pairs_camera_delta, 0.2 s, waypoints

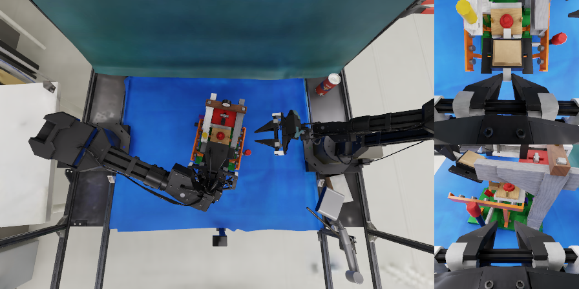R 154 -31 697, -92 7 40, 1 -98 20, 28. L -8 72 623, 8 -27 96, 98 21 -3, 14. Camera 801, 2 -21 -98

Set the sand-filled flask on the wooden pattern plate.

R: rotation rx=+0.0 ry=+0.1 rz=+0.0 grip=+1 | L: position x=+3 y=-15 z=+14 rotation rx=+4.6 ry=+0.9 rz=-0.7 grip=-14
